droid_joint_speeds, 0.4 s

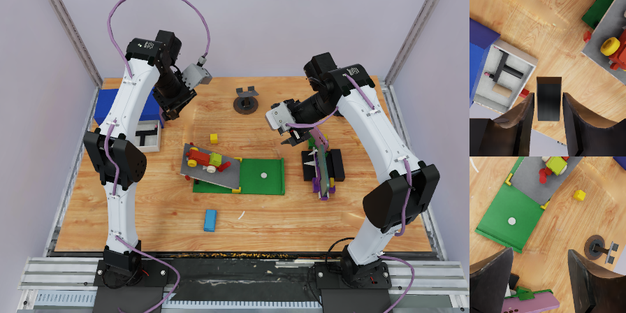R joints 20 97 105 -82 -43 -102, 302 -96 269, -5 71 -70, 80 45 40, 57. L joints -15 123 137 -90 6 42, 411 202 219, 20 -16 -97, -84 -54 -9, 26. Camera -196 -4 958, 52 2 -85, 1 -100 -2

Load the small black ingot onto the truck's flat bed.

[0.00, 0.00, 0.00, 0.00, 0.00, 0.00, 0.37, -0.29, -0.07, -0.31, 0.14, -0.04, 0.19, 1.00]
